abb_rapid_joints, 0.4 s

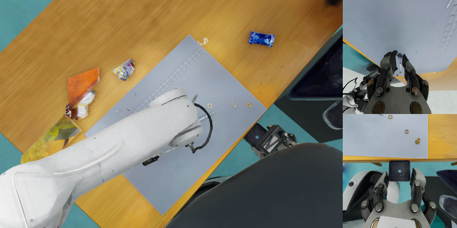R joints -60 -20 -21 -115 -18 44 -36, 183 -229 -1, 71 26 -65, 35 -94 1, 62. L joints 8 -87 24 -82 -162 5 58, 303 -53 38, -1 -7 -100, 100 -3 -1, 12. Camera 211 28 1044, 14 -7 -99, -47 -88 0
T_ROB_R: MoveAbsJ [-60.2,-20.1,-21.1,-115.0,-17.6,43.7,-36.1], vmax, fine, tool0;
T_ROB_R: g_MoveTo 62.1;
T_ROB_L: MoveAbsJ [8.3,-87.5,23.7,-82.3,-161.8,4.8,57.9], vmax, fine, tool0;
T_ROB_L: g_MoveTo 11.6;

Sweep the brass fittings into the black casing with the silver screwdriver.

T_ROB_R: MoveAbsJ [-60.7,-20.0,-20.7,-115.0,-17.7,43.6,-36.1], vmax, fine, tool0;
T_ROB_R: g_MoveTo 21.3;
T_ROB_L: MoveAbsJ [16.4,-86.2,14.7,-81.3,-160.3,-9.6,64.9], vmax, fine, tool0;
T_ROB_L: g_MoveTo 0.0;
